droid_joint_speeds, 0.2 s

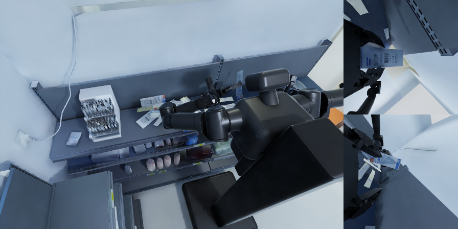R joints 122 -85 -72 -111 -107 -30 56, 376 -298 172, 59 80 5, 66 -45 -59, 103. L joints 126 138 95 -109 107 -4 -22, 386 -140 200, 18 -97 15, -60 2 80, 76. Camera -367 512 1027, 59 -14 -80, -23 -97 0

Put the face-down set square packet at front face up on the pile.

[0.47, -0.85, 0.04, -0.17, -0.70, -0.53, 0.49, 0.00, 0.00, 0.00, 0.00, 0.00, 0.00, 0.00, 0.00, 0.40]
